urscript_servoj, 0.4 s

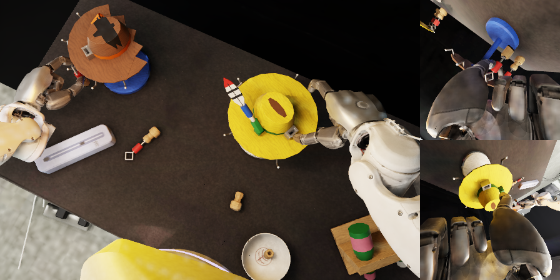R joints 107 -40 -24 92 -69 11 -17, 524 -53 237, -3 34 -94, -100 -9 1, 93, tips -56 -42 196, -59 -151 200, -22 -78 100, -2 -81 93, 16 -87 81. L joints 83 -84 -41 92 -32 -47 15, 421 480 110, 67 -41 -61, 52 85 0, 12, tips -40 84 187, -39 110 193, -20 79 100, 0 81 94, 18 85 83. Camera 246 37 955, 20 10 -98, 45 -90 0
servoj([1.8693, -0.6909, -0.4106, 1.6029, -1.2012, 0.1840, -0.3020]) # right
rq_move(6) # right
set_thumb([-0.056, -0.042, 0.196]) # right
set_index([-0.059, -0.151, 0.200]) # right
set_middle([-0.022, -0.078, 0.100]) # right
set_ring([-0.002, -0.081, 0.093]) # right
set_little([0.016, -0.087, 0.081]) # right
servoj([1.4468, -1.4594, -0.7082, 1.5982, -0.5527, -0.8191, 0.2656]) # left
rq_move(223) # left
set_thumb([-0.040, 0.084, 0.187]) # left
set_index([-0.039, 0.110, 0.193]) # left
set_middle([-0.020, 0.079, 0.100]) # left
set_ring([0.000, 0.081, 0.094]) # left
set_little([0.018, 0.085, 0.083]) # left

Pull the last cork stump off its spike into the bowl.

servoj([1.8669, -0.6910, -0.3966, 1.6230, -1.1909, 0.1634, -0.2945]) # right
rq_move(4) # right
set_middle([-0.022, -0.078, 0.099]) # right
servoj([1.4804, -1.5177, -0.7033, 1.6396, -0.6182, -0.7916, 0.2209]) # left
rq_move(255) # left
